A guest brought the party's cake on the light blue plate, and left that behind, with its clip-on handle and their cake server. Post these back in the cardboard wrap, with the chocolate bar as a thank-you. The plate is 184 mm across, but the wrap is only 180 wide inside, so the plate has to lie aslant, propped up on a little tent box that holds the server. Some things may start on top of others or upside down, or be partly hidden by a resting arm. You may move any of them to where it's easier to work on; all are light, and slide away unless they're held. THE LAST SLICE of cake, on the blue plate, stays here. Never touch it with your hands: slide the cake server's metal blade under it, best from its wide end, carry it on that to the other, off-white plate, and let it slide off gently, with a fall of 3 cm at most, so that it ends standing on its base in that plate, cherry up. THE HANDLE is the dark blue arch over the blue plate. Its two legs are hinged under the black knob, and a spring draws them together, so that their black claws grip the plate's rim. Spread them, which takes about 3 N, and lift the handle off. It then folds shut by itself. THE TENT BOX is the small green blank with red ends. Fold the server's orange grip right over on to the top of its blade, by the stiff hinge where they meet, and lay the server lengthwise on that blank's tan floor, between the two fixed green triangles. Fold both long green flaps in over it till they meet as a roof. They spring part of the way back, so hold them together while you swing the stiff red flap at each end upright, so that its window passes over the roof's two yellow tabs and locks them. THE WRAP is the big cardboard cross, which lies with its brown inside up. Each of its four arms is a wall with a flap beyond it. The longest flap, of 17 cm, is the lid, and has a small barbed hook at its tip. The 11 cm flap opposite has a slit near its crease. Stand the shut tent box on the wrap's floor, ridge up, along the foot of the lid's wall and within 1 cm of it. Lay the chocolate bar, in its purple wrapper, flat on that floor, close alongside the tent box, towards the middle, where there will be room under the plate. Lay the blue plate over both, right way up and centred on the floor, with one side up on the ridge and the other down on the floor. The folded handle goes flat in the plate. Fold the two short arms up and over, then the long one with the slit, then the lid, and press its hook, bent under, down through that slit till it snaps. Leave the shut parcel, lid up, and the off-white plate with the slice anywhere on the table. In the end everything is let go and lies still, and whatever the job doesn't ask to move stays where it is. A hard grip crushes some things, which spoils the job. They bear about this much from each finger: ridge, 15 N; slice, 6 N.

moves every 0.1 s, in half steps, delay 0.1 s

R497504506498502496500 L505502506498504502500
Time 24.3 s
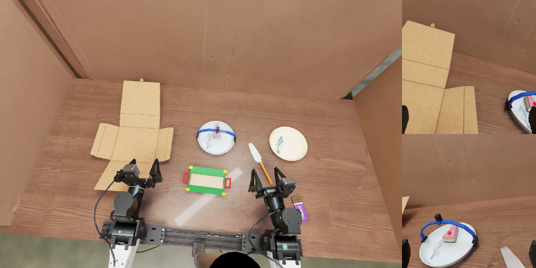C564 R562681306486501599596523513093 L451685316512509599595471491094

R491508513495504492500 L509504511499510506500
R483520530490508481491 L521508524497522512495
R480528544485514471491 L532514533494534521495
R484548556478522460488 L544532538489546525493
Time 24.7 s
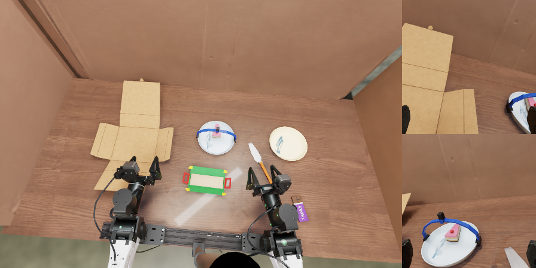C564 R558683309484504599597521515087 L452685319515509598596473488090

R488546560477528454492 L554532539489554527500
R490528561483530451488 L558516538493558529494
R489508566489530453492 L559496542501560528500
R487500570491530455489 L557480546507560529494
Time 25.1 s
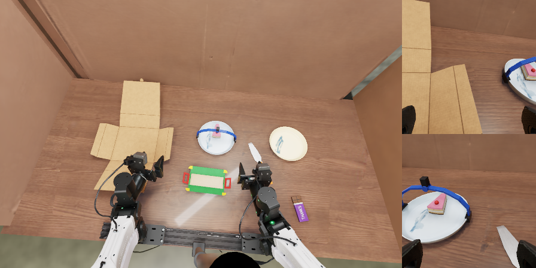C564 R552696317493526596600500507072 L457696325534526590593480470082

R483502568491528455492 L555478549509560529500
R481498568494526456488 L551480547511558527494
R477498569496524456492 L549484547511558527500
R475502569494522456488 L547486547511556527494
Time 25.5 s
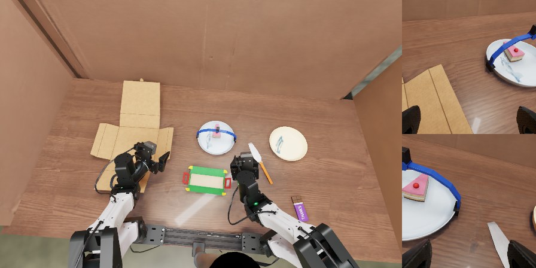C564 R548703327510537593597476499058 L464698333553536577584488447074

R473506565490522457492 L547484549513558527500
R471506565490522457488 L549482549515558525494
R467504568492520459492 L553484549515560525500
R475504567496518464491 L553484551515560525494
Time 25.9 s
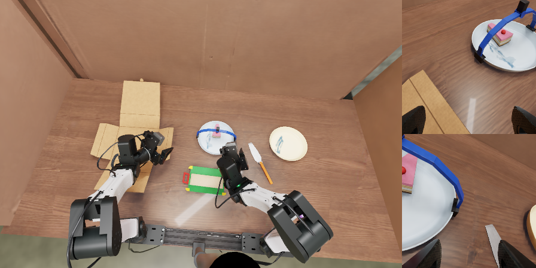C564 R543710337528543586588452496043 L469702340565548559569493428067

R482506564499516468495 L552486553516558522500
R496504555502510480500 L550486555518558522494
R505504548505506487500 L550488553516558520500
R508498537507504493500 L550488555516558520494
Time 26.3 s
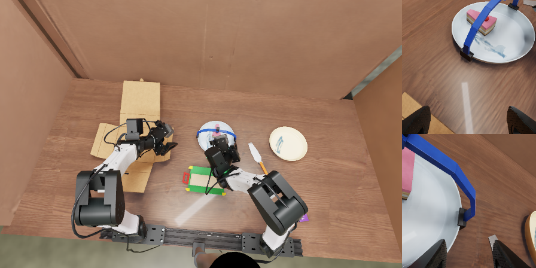C564 R540715345538543582580440494037 L475704346572559537549495413059

R507494533506504495500 L550490557518558518500
R502490524506502495500 L548494559518558518494
R498484520506502497500 L546500560516556520500
R498484518506502499500 L544504558516556520494
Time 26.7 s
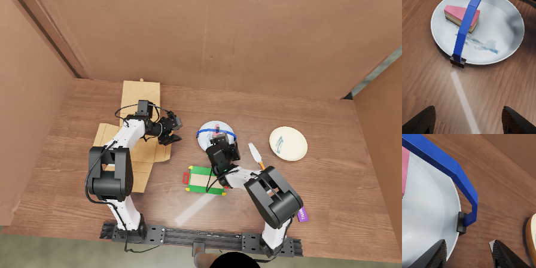C564 R541716347539542582578438494037 L481706353573567514524495403051

R498484516506502499500 L544506556514556521500
R498484516506502499500 L543512548516548516500
R498484516506502499500 L542518542517538510500
R498484516506502499500 L537516528513528507500
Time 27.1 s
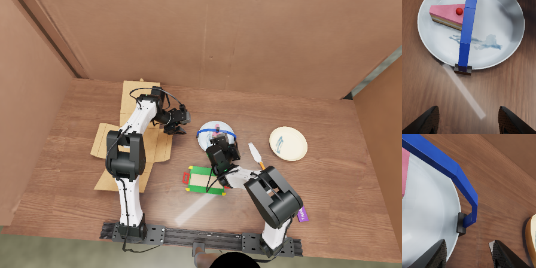C564 R541716347539542582578438494037 L487708360566575497500496400047

R498484516506502499500 L532514519508518503500
R499486514 L527512511508512499500
R499488512 L527510505506508497500
R499488512 L526510503504506498500
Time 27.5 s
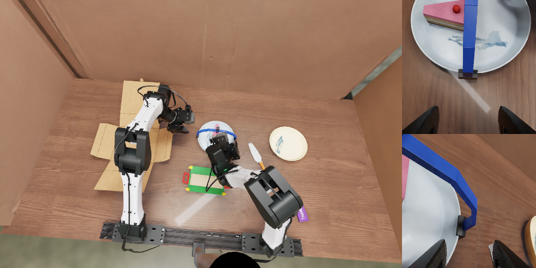C564 R541716348539541582578438494037 L490711362563577493492498400047

R499488512 L528514503504504498500
R499490510 L524514502
R499490510 L522518496
R501492508 L521522494496502496500
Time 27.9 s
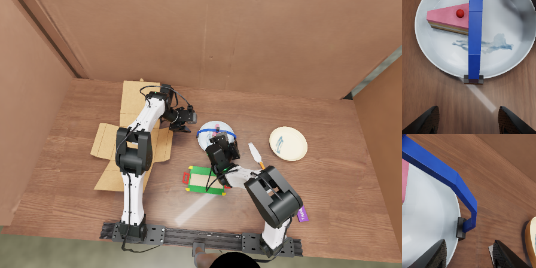C564 R541716348539541582578438493037 L492712364563577496490502401047

R501492508 L519520492494502497500
R501492508 L519518492494502497500
R501492508 L517514492494502497500
R501492506 L515510492
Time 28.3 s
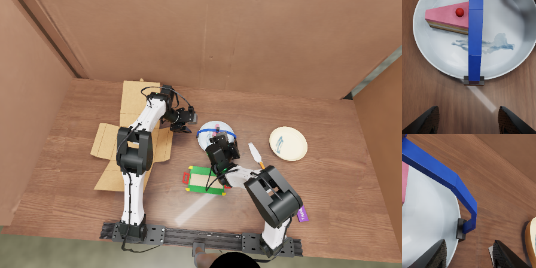C564 R541715349539541583578438493037 L493713364563577495490502401047

R503492506 L516508494
R502494504 L516508494
R500494504 L516508494
R500494504 L516506494
R500494504 L516506494
R500494504 L516506494
R500496504 L516506494
L516506494
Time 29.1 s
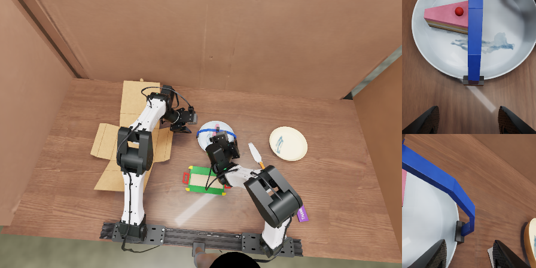C564 R541715349540540583578438492037 L493713363563577495490502401047

L516506494
L516506494
L516506494
L516506494
L516504494
L512500499
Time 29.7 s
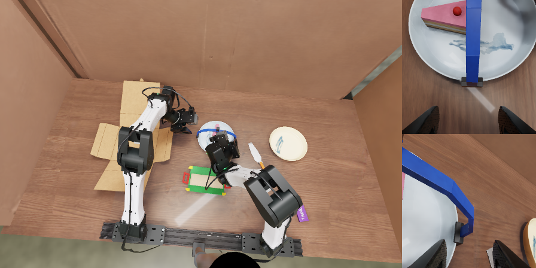C564 R541715349540540583578438492037 L494714363563577494489501401047

L508496499
L504496502
L504496502
L504496502
L504496502
L504494502
L504496502
L504496502
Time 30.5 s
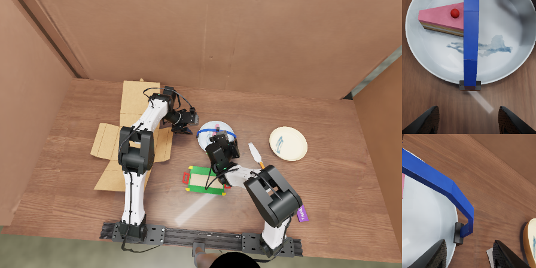C564 R541715350540539583578438492037 L494715363563577493489500401047

L502496502
R502502504 L506500501
R505504510 L510506501
R510510519500502500500 L520516500
R513514525 L528524499
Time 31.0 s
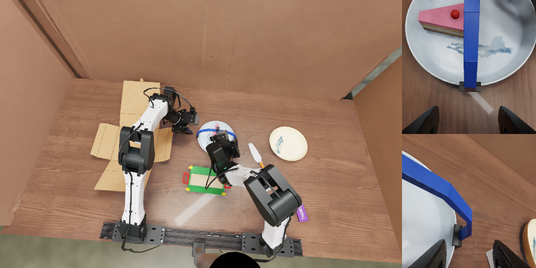C564 R542715351541539583578438490037 L495715363564577493489500401047

R508514521 L523526494
R506514517 L519528490
R500514518496498500500 L513524493
R500514516 L513522493
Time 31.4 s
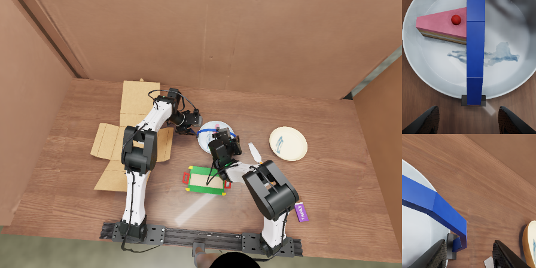C564 R544716354543538582577438488037 L499718363564577494489501401047

R500514516 L513520493498502500500
R501512512 L513520493
R499512512 L512520495
R499512512 L512518497
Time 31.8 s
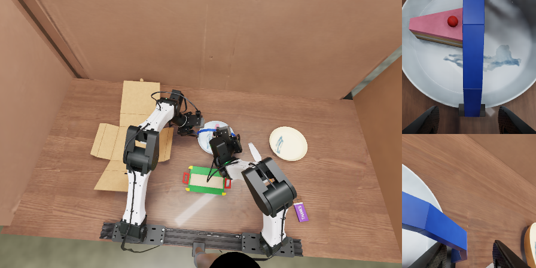C564 R546717357544538581577437488037 L501720362564576493488501401047

R495510511 L506514495
R494508505 L504512496
R492506503 L500510496
R492506501 L500510496
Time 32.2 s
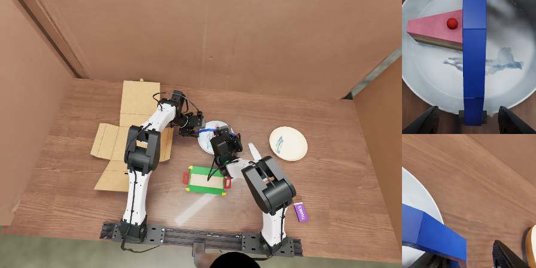C564 R546718358544538581577437488037 L502721362564576493488501401047

R492506501 L500508496
R492506501 L500508496
R492506501 L500508496
R492506501 L500506498
R494504501 L500506498
R496502500 L500506498
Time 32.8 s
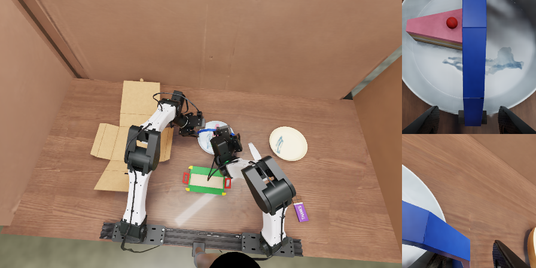C564 R546719358543539581577437489037 L502722362564576493488501401047

L500506498
L500506498
L500506498
L500506496
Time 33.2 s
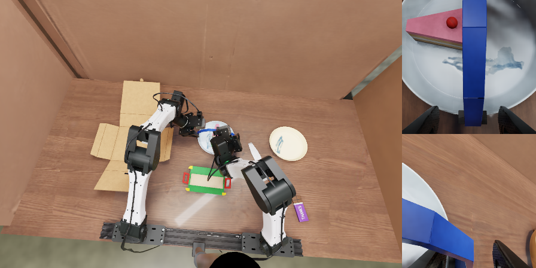C564 R545719358542539582578438490037 L502722362564576493488501401047

L500504498
hold
hold
hold
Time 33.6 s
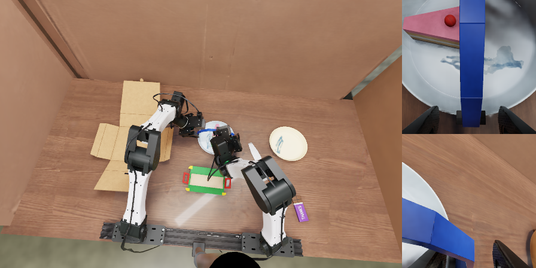C564 R545719358542540582578438490037 L502722362564576492488500401047

L500500500500500500492
L500500500500500500492
hold
hold
hold
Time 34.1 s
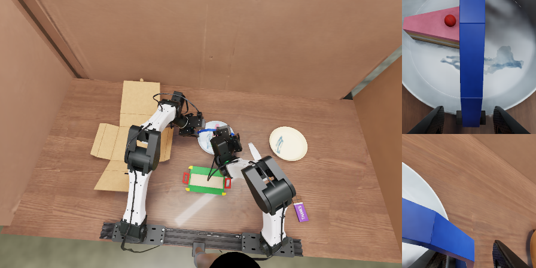C564 R545719358542540582578438490037 L502722362564576492488500401039

hold
R500500500500502500492 L500500500500500500484
R500500500500502500492 L500500500500500500484
R500500500500502500495 L500500500500500500493
hold
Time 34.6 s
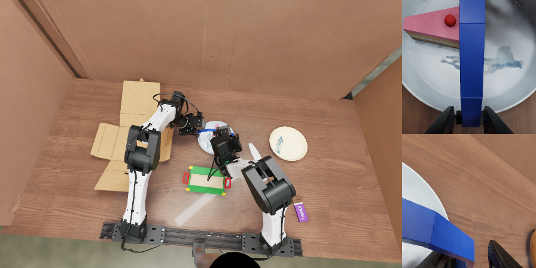C564 R545719358542540582578438490030 L502722362564576492488500401023

hold
hold
R500498500500502500493 L500500500500500500485
R500498500502502502493 L500500500500500500485
L500500500500500500493
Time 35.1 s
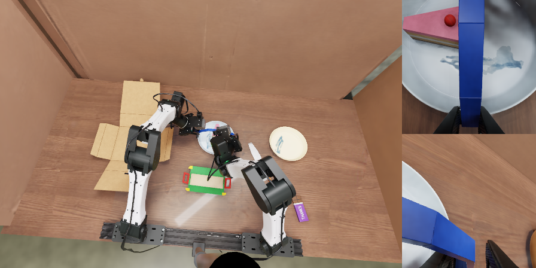C564 R545719358542540581578438491025 L502722362564576492488500401013

hold
hold
hold
L500500500500500500489
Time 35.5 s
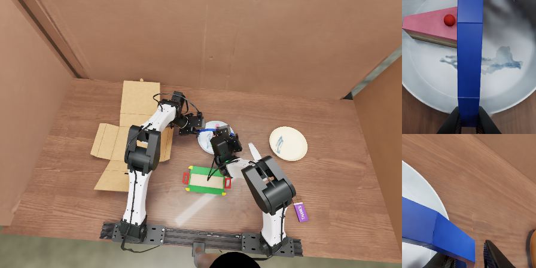C564 R545719358542540581578438490023 L502722362564576492488500401012

hold
hold
hold
hold
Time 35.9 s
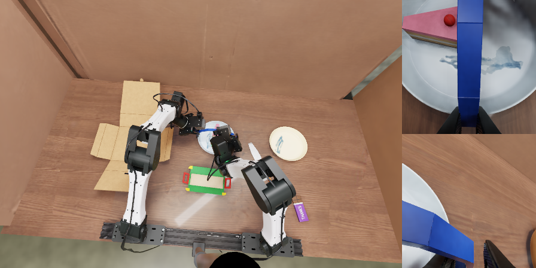C564 R545719358542540582578438489023 L502722362564576492488500401012

hold
R502502500498500498500
R508502499497500492494 L494500501501500506490
R514504497497500486494 L488500501501500512490
R518504496496498480495 L484502504502500518490
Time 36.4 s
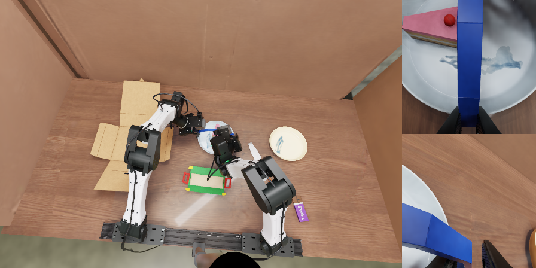C564 R546718359543539582578438488019 L502722362564576492488500401012

R523510494494498477500 L479502506504500524490
R527510489491500475500 L477502508507500525490
R527512489489502473500 L475504509507500527490
R529512487491502473500 L471506509507500531490
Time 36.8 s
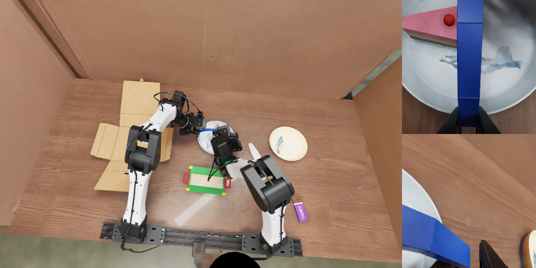C564 R546718359544535583574433489016 L502722362562578492488499401012

R529512487491504473500 L467508509510500535490
R527504487490504477495 L465502510509500533490
R527494487490504479495 L463492510509500531490
R525480487492504483500 L461478512509500529490
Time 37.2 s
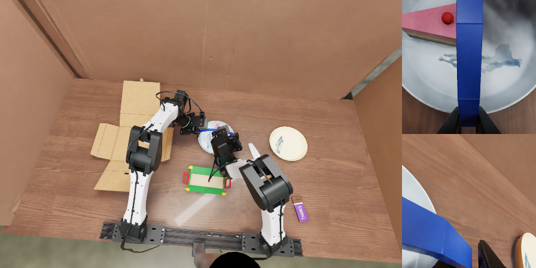C564 R547718359545533583569428491014 L503721361558581492488498401012

R523464488494506484500 L461466512509500525490
R519442486497506490500 L469448509510500515490
R517422486500506498500 L477432508511500507490
R511406489505508506495 L481414508514500501490
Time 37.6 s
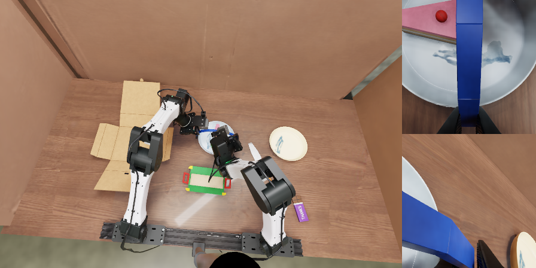C564 R547717357545536581567426496013 L502719359554583488488494401012

R503392494511508513495 L483398512516500496490
R496386498518508518500 L485388512519500494490
R490386499518506518500 L487386511519498492490
R490396499516504516500 L485398510517498492490
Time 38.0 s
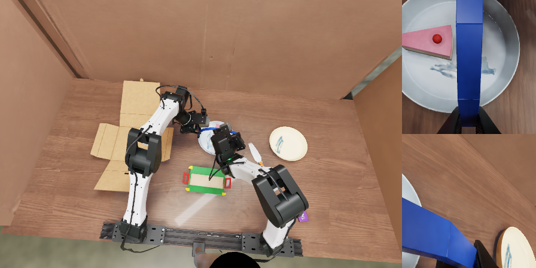C564 R547707355546540579570428496008 L504710357558580487487493401012

R488406501516502516500 L483408510516498494490
R488422503514502515493 L483424512516498496490
R486432503513500511493 L481434512516498498490
R486442503513500509494 L479444514516498502490
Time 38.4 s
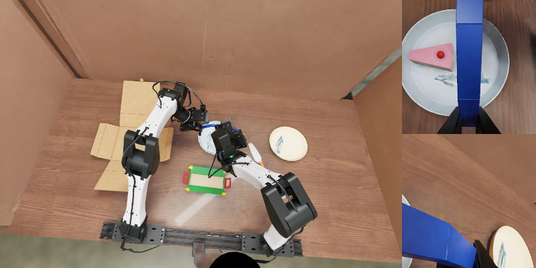C564 R547700354546541579573432493007 L505703356563577487487494401012

R488448503511498507494 L477448514517498504490
R490450505511498505494 L477452514517498504490
R488450505511498505494 L477452514517498504490
R490450505511498505494 L477452514517498504490
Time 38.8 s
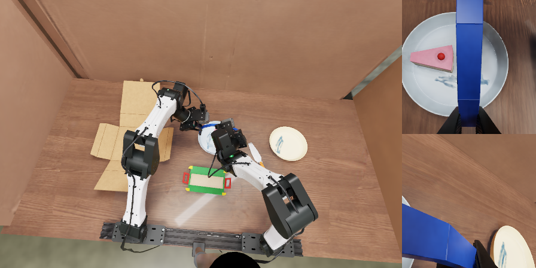C564 R547699354545541579574434492007 L505702356563577487487494401012

R490450505511498505494 L477452514517498504490
R490450505510498503494 L477452514517498504490
R490450505510498503494 L477452514517498504490
R492454503508498503494 L479458514515498505490
R496460502506500501494 L485468514512500503490
R500470500 L491480511510500501490
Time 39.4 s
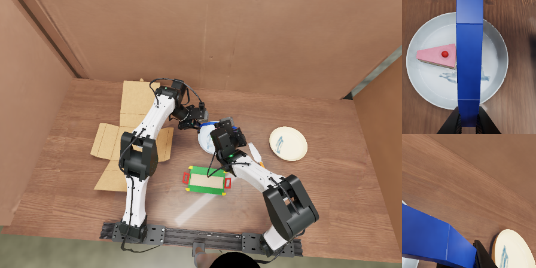C564 R545696355544540581576436490007 L503699357562578490488497401012

R504476498 L493488509508500501490
R504476498 L493490507506500501490
R504478498 L492490505
R504476498 L495490507506502501490
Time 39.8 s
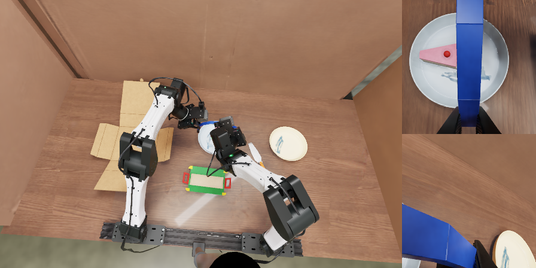C564 R545695355543540581577437490007 L503698357562578491488497401012

R506478497 L493490507506500499490
R504476498 L495490509508500499490
R504478496 L495492507506502499490
R504478496 L494492505
R506478497 L494492505
R506478497 L495492509506502499490
R506478497 L495492509506500499490
R504478496 L495492509506502499490
R506478495 L495492507506502499490
R506478495 L495492509506500499490
R506478495 L495492509506502499506
R506478495 L495492507506502499500
R506478495 L495492509506502499500
R506478495 L495494507506502499500
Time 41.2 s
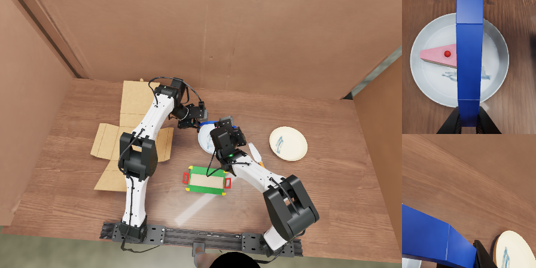C564 R545695355543540581577437489007 L503697357562578491488498401012

R506478495 L495492509506500499500
R506480497 L495494509506500499514
R504482498 L493496507506500501513
R502488500 L495496507506500501507
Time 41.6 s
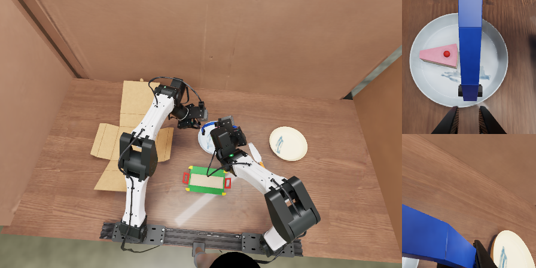C564 R545694355544539581576436490007 L502697357561579491488498401021

R498492502 L500492504
R496492502 L504492502503502494500
R496492502 L506492501501502494500
R496494502 L506490501501502494516
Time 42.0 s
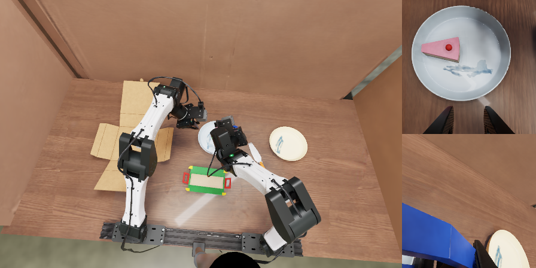C564 R546693354545539580575434490007 L501698358559580492488499401024

R496494502 L504490502501502494516
R511496493497502510494 L500484502501502494507
R526498483490508517494 L496478504501500492500
R544496473485516528494 L494478505501498492500
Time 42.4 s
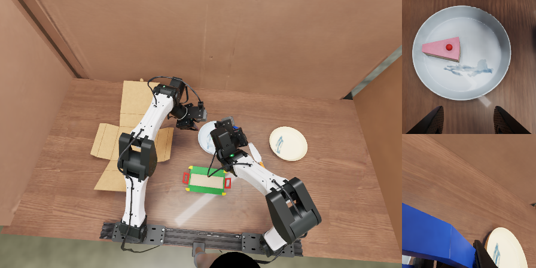C564 R547694353547542578573432492007 L500697358559580492488499401040

R551494473486522540494 L496482504499496494500
R553492472489526547494 L500488504491484495500
R551496473489526551494 L502494504484470498500
R549500471487526552494 L500502504476460500500
